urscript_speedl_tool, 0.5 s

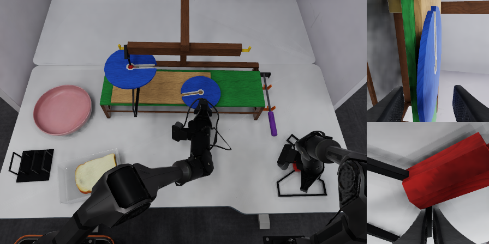R 445 833 226, 42 90 -13, 49 -10 87, 5. L 75 730 425, 9 20 98, 1 -98 20, 44. Camera 849, 2 89 45, 100 -2 0

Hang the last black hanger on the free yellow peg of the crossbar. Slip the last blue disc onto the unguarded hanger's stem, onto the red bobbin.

speedl(in_tool([-0.001, 0.000, 0.000, 0.00, 0.00, 0.00]), a=5) # right
rq_move(255) # right
speedl(in_tool([0.000, -0.002, 0.001, 0.00, 0.00, 0.00]), a=5) # left
rq_move(145) # left
